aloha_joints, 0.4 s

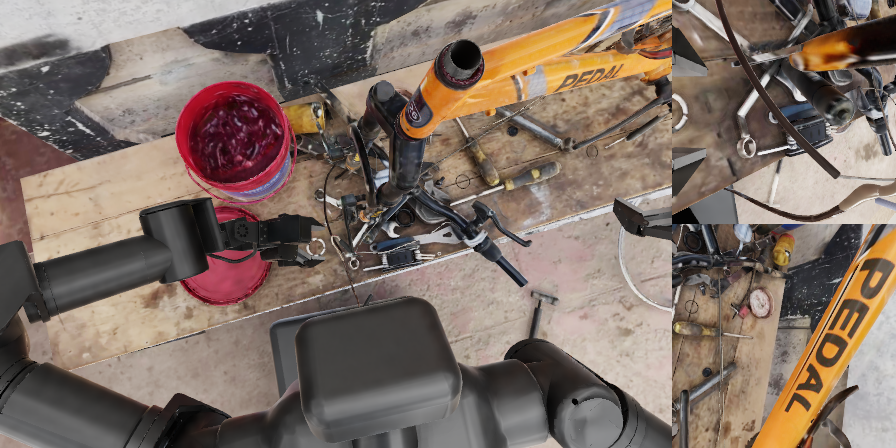R joints 70 -46 -116 -137 -90 70 34, 254 -436 336, 74 31 -60, 37 -93 -3, 107. L joints 77 126 48 -129 57 13 -20, 283 40 62, -12 -70 -71, -99 17 0, 55. Camera 165 24 969, 16 -3 -99, -19 -98 0
[1.337, 2.204, 0.843, -2.258, 0.996, 0.231, -0.349, 0.51, 1.220, -0.797, -2.017, -2.397, -1.572, 1.221, 0.589, 1.00]

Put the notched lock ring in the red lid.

[1.450, 2.248, 0.814, -2.163, 0.916, 0.156, -0.316, 0.50, 1.220, -0.797, -2.017, -2.397, -1.572, 1.221, 0.589, 1.00]
